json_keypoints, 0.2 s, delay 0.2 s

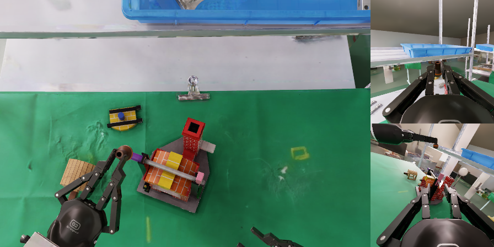R 289 -103 165, 63 78 1, 70 -57 42, 34. L 403 121 275, 82 -49 31, -51 -86 -2, 13. Camera 249 10 891, 33 1 -94, 2 -100 0
{"right": {"points": [213.2, -195.9, 164.7, 270.1, -87.4, 154.1, 307.7, -118.1, 176.8]}, "left": {"points": [305.2, 179.7, 237.4, 394.6, 106.7, 274.2, 411.6, 135.5, 274.9]}}

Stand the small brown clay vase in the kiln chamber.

{"right": {"points": [213.1, -195.7, 164.9, 269.8, -87.1, 154.1, 307.9, -118.2, 177.2]}, "left": {"points": [251.5, 143.2, 159.8, 356.0, 84.8, 172.8, 364.3, 103.0, 172.3]}}
